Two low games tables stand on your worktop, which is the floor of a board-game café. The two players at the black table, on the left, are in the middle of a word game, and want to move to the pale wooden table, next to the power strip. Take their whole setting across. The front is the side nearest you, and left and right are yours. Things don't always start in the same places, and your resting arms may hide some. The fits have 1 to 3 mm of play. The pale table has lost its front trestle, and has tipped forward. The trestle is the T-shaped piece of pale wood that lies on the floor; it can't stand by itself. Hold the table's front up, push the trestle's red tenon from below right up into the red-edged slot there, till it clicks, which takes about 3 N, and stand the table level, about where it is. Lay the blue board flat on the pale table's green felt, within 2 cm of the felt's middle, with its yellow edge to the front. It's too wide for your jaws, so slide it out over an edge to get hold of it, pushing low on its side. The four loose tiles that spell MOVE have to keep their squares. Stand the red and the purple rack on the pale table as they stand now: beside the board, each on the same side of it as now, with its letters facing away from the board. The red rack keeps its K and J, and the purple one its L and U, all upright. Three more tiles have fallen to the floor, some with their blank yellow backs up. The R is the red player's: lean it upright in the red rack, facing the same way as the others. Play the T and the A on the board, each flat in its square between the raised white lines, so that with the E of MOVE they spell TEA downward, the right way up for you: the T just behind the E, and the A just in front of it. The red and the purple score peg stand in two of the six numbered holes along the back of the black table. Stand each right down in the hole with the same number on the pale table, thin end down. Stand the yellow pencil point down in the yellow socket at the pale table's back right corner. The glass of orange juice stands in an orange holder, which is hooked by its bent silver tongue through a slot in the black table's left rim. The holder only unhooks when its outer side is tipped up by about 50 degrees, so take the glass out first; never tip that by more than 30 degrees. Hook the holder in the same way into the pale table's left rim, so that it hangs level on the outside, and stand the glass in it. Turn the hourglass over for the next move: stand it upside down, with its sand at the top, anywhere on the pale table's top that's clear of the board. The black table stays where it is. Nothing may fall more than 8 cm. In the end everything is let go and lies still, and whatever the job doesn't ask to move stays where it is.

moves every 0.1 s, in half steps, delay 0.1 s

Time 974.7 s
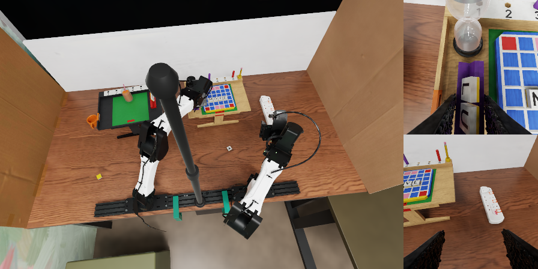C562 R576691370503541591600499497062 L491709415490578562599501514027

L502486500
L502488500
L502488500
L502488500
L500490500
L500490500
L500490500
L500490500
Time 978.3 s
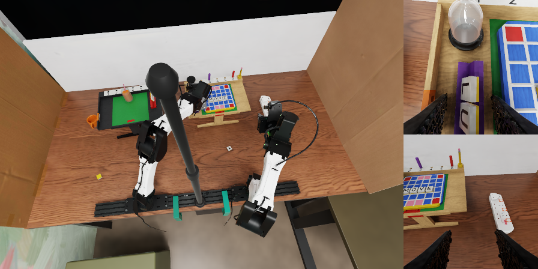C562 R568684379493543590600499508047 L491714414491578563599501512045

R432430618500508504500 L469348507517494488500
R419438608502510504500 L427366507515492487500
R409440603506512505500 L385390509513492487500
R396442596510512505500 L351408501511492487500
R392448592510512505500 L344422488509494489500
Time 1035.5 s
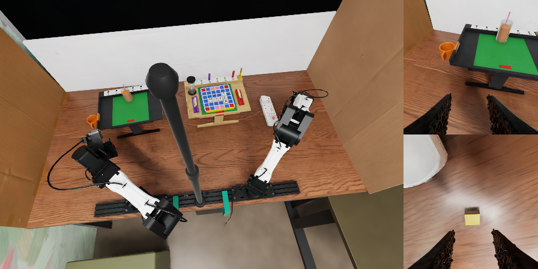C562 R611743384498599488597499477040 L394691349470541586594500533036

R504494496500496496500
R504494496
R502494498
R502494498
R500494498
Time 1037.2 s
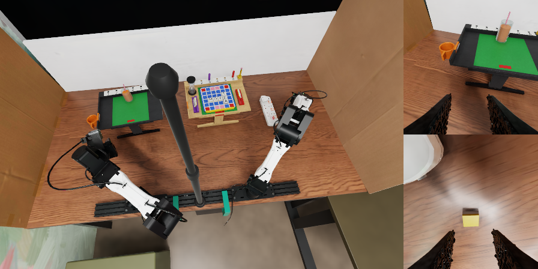C562 R611746382498599485598499479040 L394691349470541586594500533036

R497540492489502505500
R497532494491502505500
R497528494491502505500
R497528494491502505500
R497528494491502505500
R497528494491502505500
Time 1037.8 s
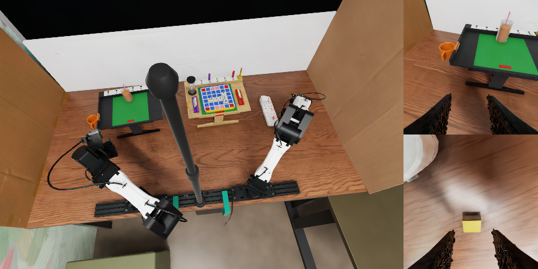C562 R610748382497598482598500479040 L394691349470541586594500533036

R498520498494502503500
R502508502
R504498504
R504498504
hold
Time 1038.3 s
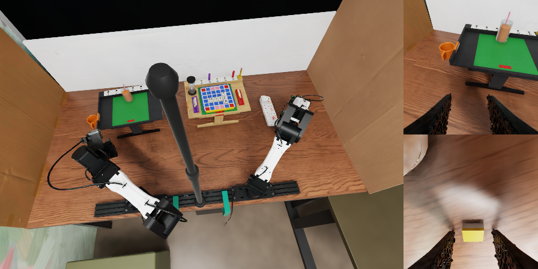C562 R610752381495598480598501479040 L394691349470541586594500533036

hold
hold
hold
R500500500500500500470 L518470518511508493515
R500500500500500500470 L534440538521516486515
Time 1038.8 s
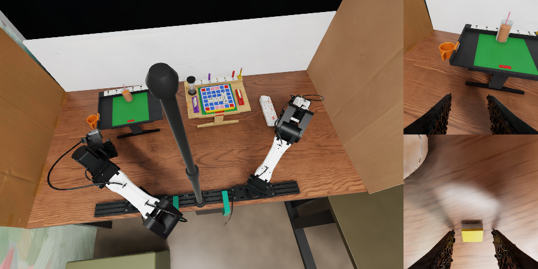C562 R610752381495598480598501478032 L394691350470541586595500533040

R503476506507500495486 L561418554532524463507
R507450513515500491490 L580408562536530443500
R488424515523494494490 L597410558531536427500
R470400519532488497490 L607414553526540416500
R421392508539476510490 L614414544519544411500
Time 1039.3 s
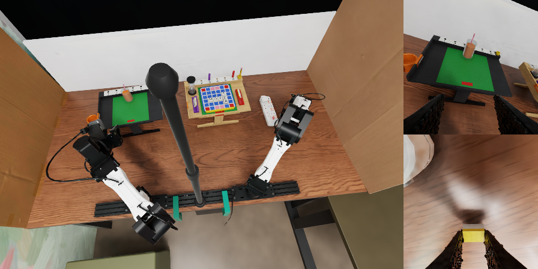C562 R611747382497599484598499478021 L407679360496530595594470513051

R376404498542462524490 L619416534509546408500
R344416492541454536490 L619418520499550409500
R338418496544450541490 L620418510491552411500
R336418494544450543490 L617424500480552414500
R334416491546450545490 L613430493472554417500
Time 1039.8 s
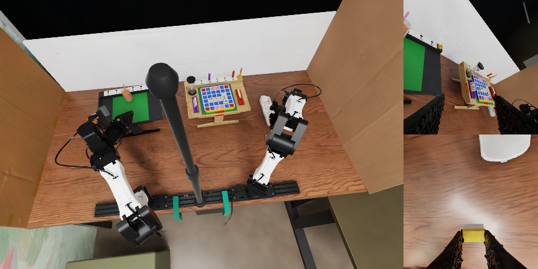C562 R589729382486599505599513501021 L429667368539517591563424487051

R332414487544450545490 L608434483467556424500
R331414483544450547490 L605434474463556430500
R331412485546448547490 L586442468463548444500
R333410485546448547490 L568448467468540457500
R333408479544450547490 L538474478477526472500
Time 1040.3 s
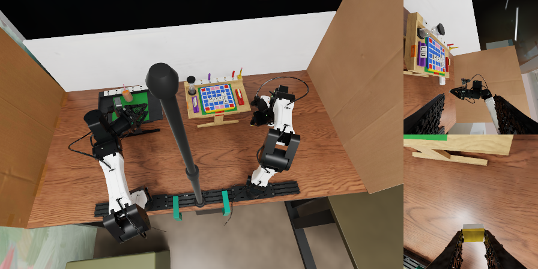C562 R559712381461589522588530537021 L449658366572508569519402492051

R334408473541452548490 L519500488482514482500
R338406472541452548490 L509504495489506491500
R338406470537452550490 L506504497494504495500
R341406464535454550490 L504504498
R345406458531454549490 L504504498
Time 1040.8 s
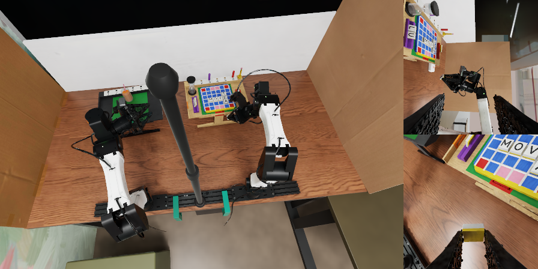C562 R528695380434570528562531572021 L452657365577507563509400500051

R350412457525454547490 L502504498
R354422457520454544490 L502504498
R356422455518454542490 L502504498
R360422454518454540490
R363422458518452538490
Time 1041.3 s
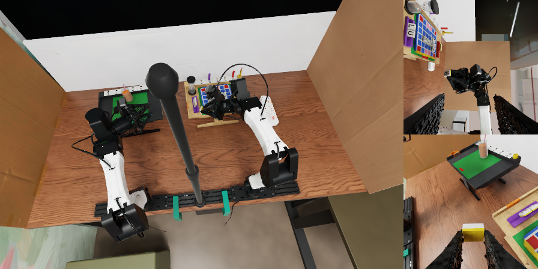C562 R497678378412543519529519594021 L452657364578507562508400500051

R367418461519452536490
R373412463522454536490
R379412460523456534490
R403428462518462526490
R425446468512468519490
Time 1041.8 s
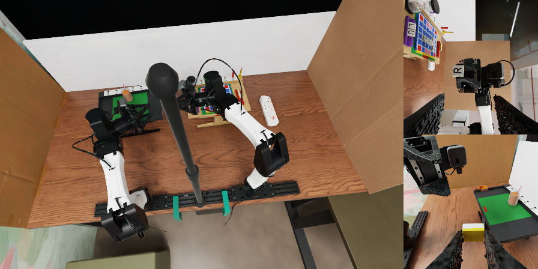C562 R468664374402520498498502600021 L452657364578507562508400501051

R460464476509478513490
R484476480505486509490
R498480482503490506490
R500478482503492506490
R500480482504492504490
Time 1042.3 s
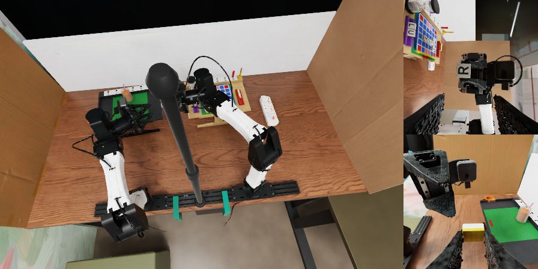C562 R461660373402515491490499600021 L452657364578507562508400501051

R500480482504492504490
R502482484504492504490
R503490490502496502490
R503492494
R502492496
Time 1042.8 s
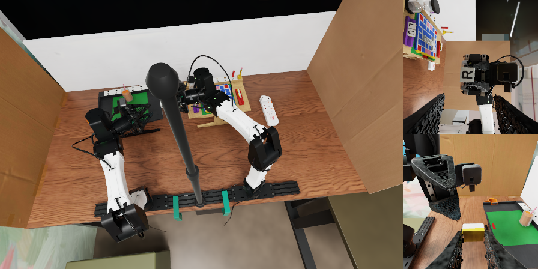C562 R461659372402514488487499599021 L452657364578507562508400501051

R502494496
R502494498
R502494498
R502494498
R502494498
R502494498
R502494498
R500494498
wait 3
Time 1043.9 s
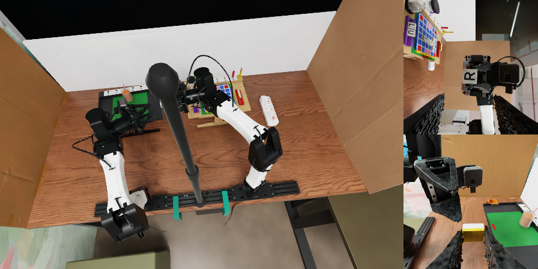C562 R461658371402513487487498599021 L452657364578507562508400501051

hold
L513502511
L524502520498498502500
L527506529
L523506534496492500500
L517500532498492500500
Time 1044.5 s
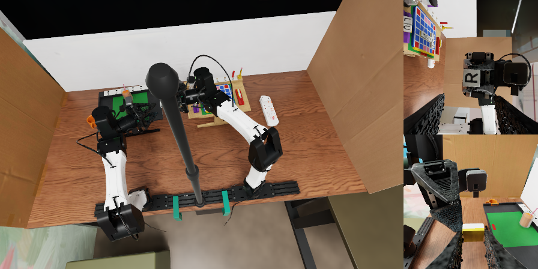C562 R461658371402513487487498599021 L458658366580507559509400500051

L511500529498490500500
L509500529498490500500
L509498527500490500500
L504498520500492500500
L497496514500492500500
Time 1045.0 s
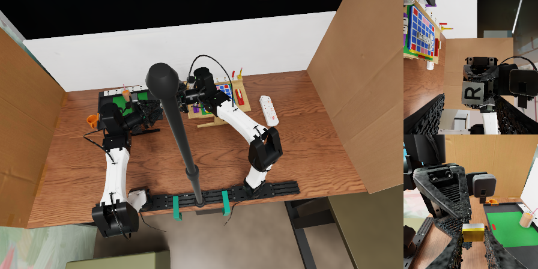C562 R461658371402513487487498599021 L462659370580508560509400500051

L495496510500494500500
L495496508
L495496508
L495496508
L495496506
L498494504
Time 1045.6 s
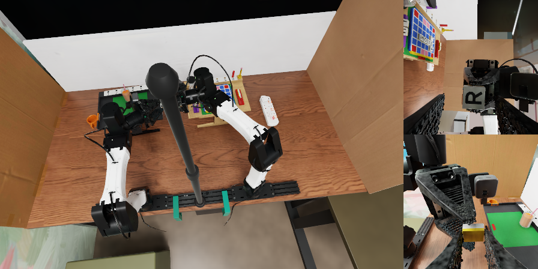C562 R461658371402513487487498599021 L462659371579508561509400501051

L498494502
L498494502
L500494500
L500494500
L500492498
L500492498
L500492498
L500492498
L500494500
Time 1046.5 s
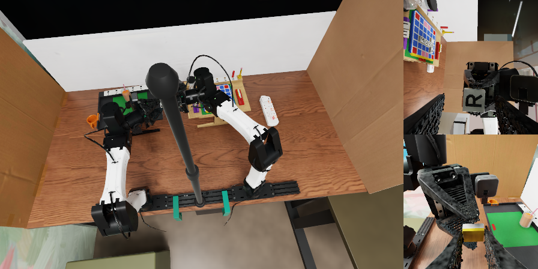C562 R461658371402513487487498599021 L462659372578508562509400501051

hold
hold
L500500500500500500460
L500500500500500500460
L500500500500500500480
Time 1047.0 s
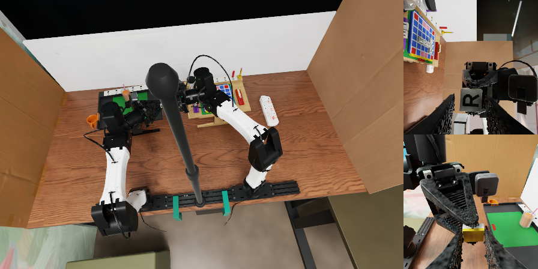C562 R461658371402513487487498599021 L462658372578508562509400501025

L500502500498500500489
L500502500498500500489
L500502500498500500489
hold
hold
hold
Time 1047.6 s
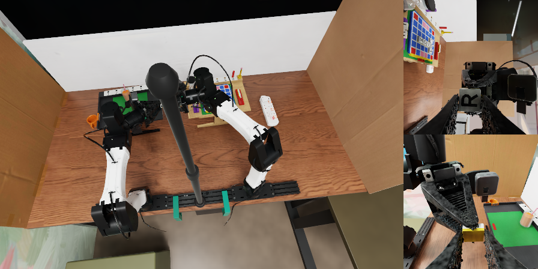C562 R461658371402513487487499599021 L462658372578508562509400501021

hold
R500500500502498500518
R502500500502500500518
R500502500502500500511
R500504502
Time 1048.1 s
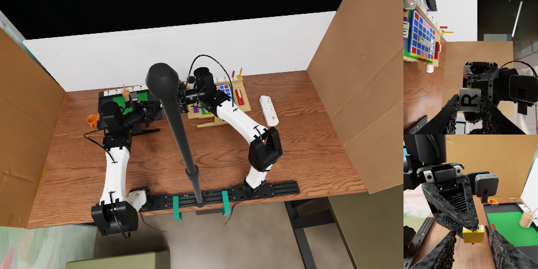C562 R461658371402513487487498599037 L462658372578508562509400502021

R500504500
R500504500
R530492503502502502500
R558480506
R562490504
R554510505496496498500
R530528501492494495500
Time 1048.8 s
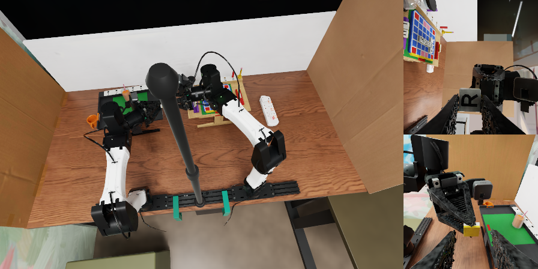C562 R467653372401512490489493599037 L462658372578508562509400502021

R516534502490494495500
R510530503492496497500
R510530503490496497500
R510530505490498495500
R510528505490498495500
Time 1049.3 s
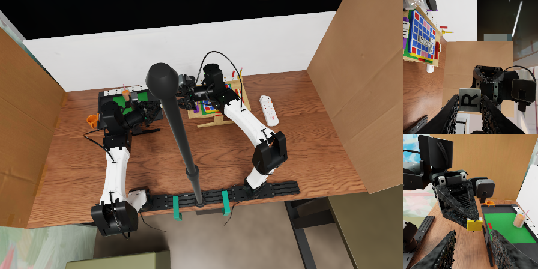C562 R469653371401512488487494599037 L462658372578508562509400502021

R506524505492498497500
R502518502494498497500
R500512502
R500506504
R500506504
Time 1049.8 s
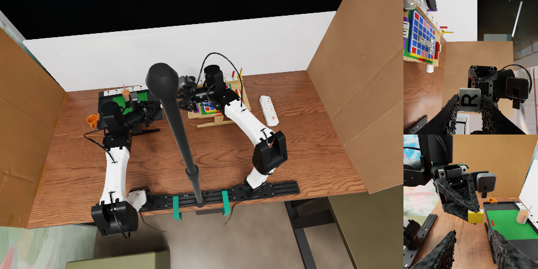C562 R470656371402513487486497599037 L462658372578508562509400502021

R498506504
R498506504
R498504504
hold
hold
hold
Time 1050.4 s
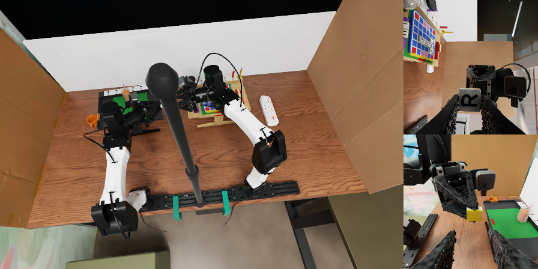C562 R470657372402513486486498599037 L462658372578508562509400502021

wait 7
R521498514500512500500 L505526511501496508490
R541500528498522498500 L508550521500494516490
R582506546497540494500 L517594532501490530490
R611508551497552494500 L520632540502486542490
R634510550497562492500 L520662536502488557490
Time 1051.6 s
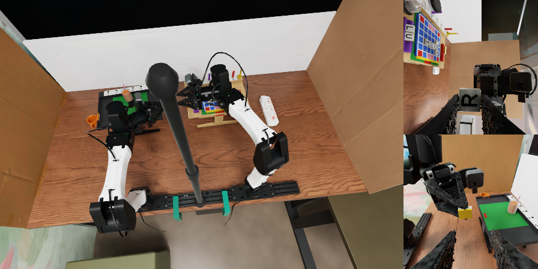C562 R478659378401515498498500600037 L465665374577514562517402500021

R642516546495566491500 L517674530503488569490
R647526539493570489500 L513678515506494577490
R649534533491572489500 L510678503510500583490
R651542521491572489500 L501678488509508589490
R653546515491572491500 L494678475507514595490
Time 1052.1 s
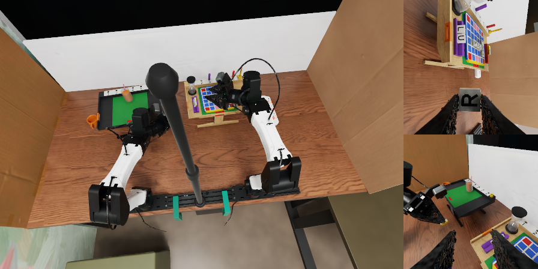C562 R509662387412522541542501591037 L472697376565543562556417499021

R652552503491574491500 L484668462506520597490
R653558493489574491500 L477660453506526597490
R651562479489574493500 L467646446507532595490
R647566473489574493500 L460636442505538593490
R643574460487574493500 L455622443503540587490
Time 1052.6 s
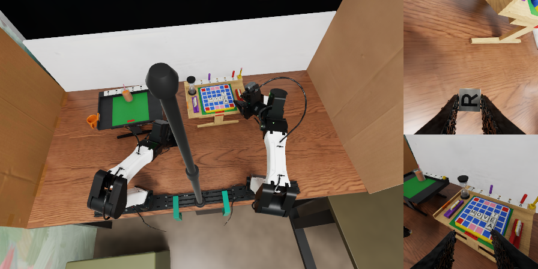C562 R541672386443530576580501560037 L473726368543573553590459483021

R641578454487576493500 L455612447504540583490
R632578447486574495500 L460600460502530562490
R625580440486572495500 L465590470501520546490
R600570446488560497500 L474570481499510528490
R579560454490548497500 L480558480496504518490
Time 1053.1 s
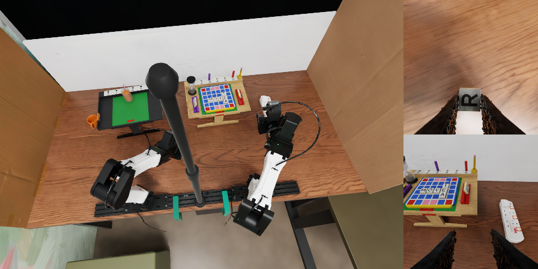C562 R568685375486539591599500515037 L469744361524584548593495463021

R545538472494530499500 L484538482497502512490
R523528486494516501500 L486526482497502508490
R509518493496508502500 L487520485497500508490
R507516495498506502500 L487518485495500506490
R505514494498506502500 L488518483495500506490
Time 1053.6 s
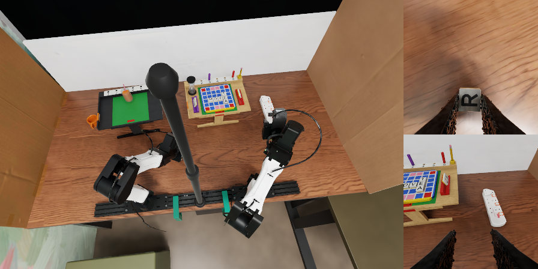C562 R574689371500541591600498501037 L468748361521585549592499461021

R505514494498506502500 L489518485495500506490
R504510496 L491514487497500506490
R502508498 L495508493
R502504498 L496504496
hold
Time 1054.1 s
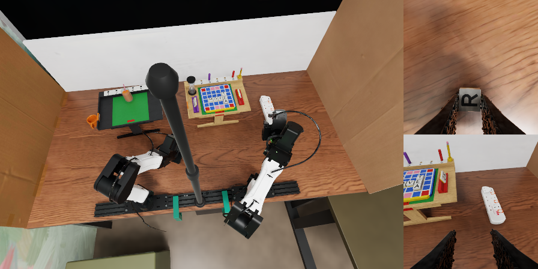C562 R575691370501542591600499499037 L467750359519586547592501461021

hold
hold
hold
L500500500500500500519
L500500500500500500519
L500500500500500500513
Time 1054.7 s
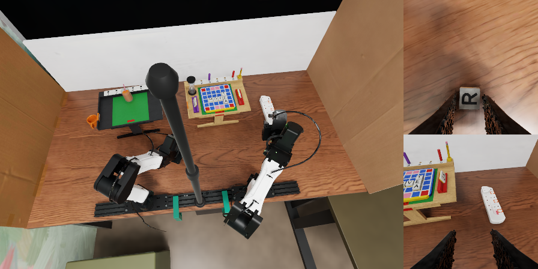C562 R575691370502542591600499498037 L466750358519586547592501461032

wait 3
L505478509507500495500
L509458515513500491500
L519418530525504488500
L526388543535506487500
L522420538523522514510
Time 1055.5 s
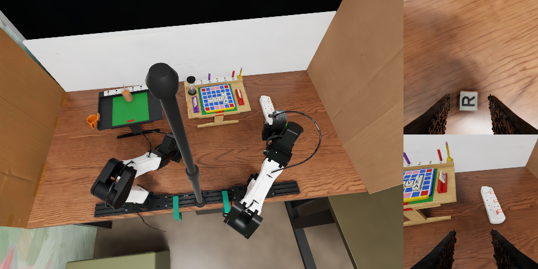C562 R575691370502542591600499498037 L467744360522582553592501461039

L517456532510536539510
L512480525502548559505
L508488521502554564500
L510482525502560564500
L510478525502562564500
